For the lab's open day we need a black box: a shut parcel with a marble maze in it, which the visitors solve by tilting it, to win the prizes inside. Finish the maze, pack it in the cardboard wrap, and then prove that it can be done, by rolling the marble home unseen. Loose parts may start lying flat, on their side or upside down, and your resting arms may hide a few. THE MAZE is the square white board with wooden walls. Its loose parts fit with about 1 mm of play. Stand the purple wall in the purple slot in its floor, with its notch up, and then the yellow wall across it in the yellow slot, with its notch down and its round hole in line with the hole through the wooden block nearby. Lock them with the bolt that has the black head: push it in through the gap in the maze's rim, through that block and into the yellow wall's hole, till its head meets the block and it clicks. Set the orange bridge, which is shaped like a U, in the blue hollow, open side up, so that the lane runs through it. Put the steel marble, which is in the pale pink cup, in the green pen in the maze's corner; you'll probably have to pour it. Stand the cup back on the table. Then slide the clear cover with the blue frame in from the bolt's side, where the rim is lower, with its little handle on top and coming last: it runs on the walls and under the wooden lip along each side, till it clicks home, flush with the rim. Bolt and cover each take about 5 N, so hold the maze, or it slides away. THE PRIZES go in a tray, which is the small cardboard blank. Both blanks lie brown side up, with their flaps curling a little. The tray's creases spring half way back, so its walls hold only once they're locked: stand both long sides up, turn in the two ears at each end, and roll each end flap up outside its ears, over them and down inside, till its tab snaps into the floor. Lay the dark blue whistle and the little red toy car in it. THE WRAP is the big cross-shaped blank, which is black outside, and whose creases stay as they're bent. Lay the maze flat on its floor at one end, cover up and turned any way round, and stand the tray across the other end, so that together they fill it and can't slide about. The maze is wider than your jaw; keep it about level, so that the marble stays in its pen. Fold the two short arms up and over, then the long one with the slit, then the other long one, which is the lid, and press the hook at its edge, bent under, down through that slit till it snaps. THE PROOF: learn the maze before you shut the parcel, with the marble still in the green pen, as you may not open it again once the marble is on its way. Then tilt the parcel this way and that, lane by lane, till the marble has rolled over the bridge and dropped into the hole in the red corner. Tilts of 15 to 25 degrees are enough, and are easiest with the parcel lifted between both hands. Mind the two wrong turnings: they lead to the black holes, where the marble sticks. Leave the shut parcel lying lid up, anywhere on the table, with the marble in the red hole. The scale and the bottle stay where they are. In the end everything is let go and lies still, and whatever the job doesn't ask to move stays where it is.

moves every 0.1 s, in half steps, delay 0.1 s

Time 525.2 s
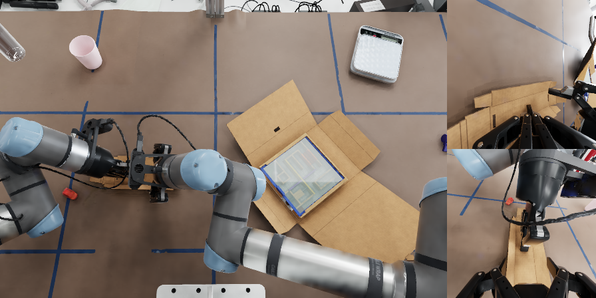C570 R446690306446582518504481598088 L442694304557582497582442496001

R503508518477500501500
R502506514484500501500
R504506511473502500500
R503508510463502501500
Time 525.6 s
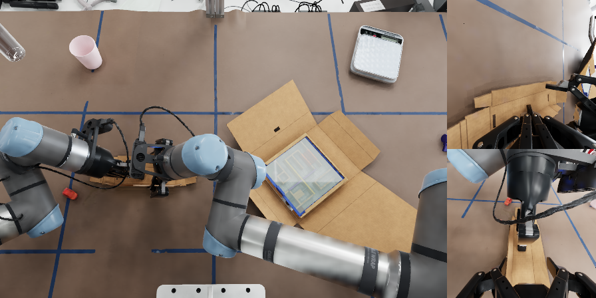C570 R446691307446583512504488599088 L442694304557582497582442496001

R502506508465502501500
R502506506473500500500
R502506506484500501500
R501506504492500500500
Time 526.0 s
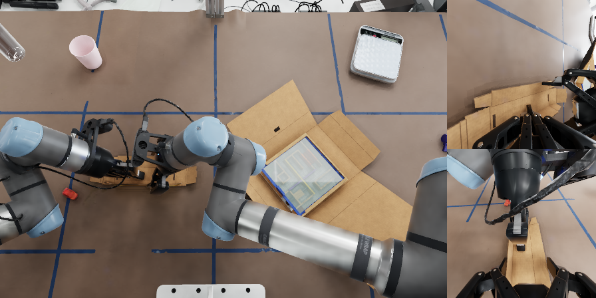C570 R446692308446584500504503600088 L442694304557582497582442496001

R501508504
R501508504
R501508504
R501508504
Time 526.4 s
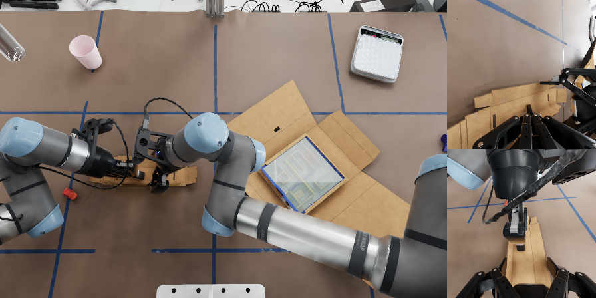C570 R446692308446584498504505600088 L442694304557582497582442496001

R501508504
R503510503
R503510503
R503510501
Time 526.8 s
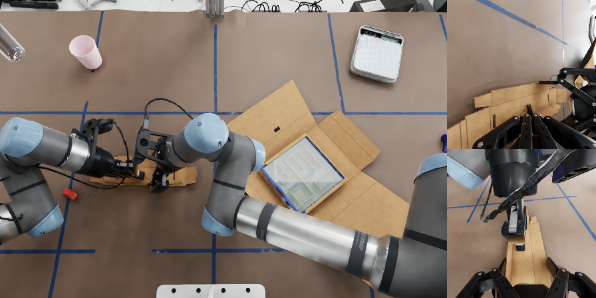C570 R446693308446584498504505600088 L442694304557582497582442496001

R503510501
R503508501
R501506502
R500504500
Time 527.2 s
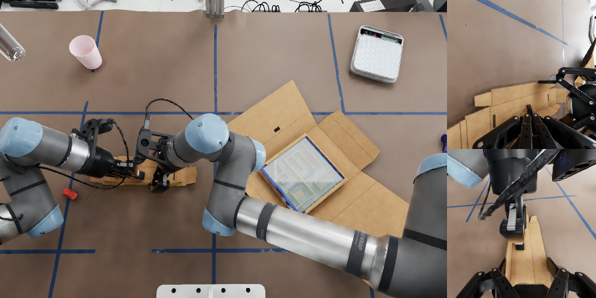C570 R446694309446584498504505600088 L442694304557582497582442496001

hold
hold
hold
hold
